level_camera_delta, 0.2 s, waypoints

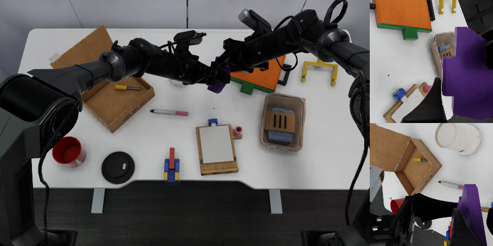R 96 621 424, -64 75 16, 76 65 -1, 31. L 71 633 390, 79 60 13, 59 -69 -42, 69. Camera 857, -1 92 39, 100 1 0

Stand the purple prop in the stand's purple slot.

R491505505501500502501 L500500500500500500460
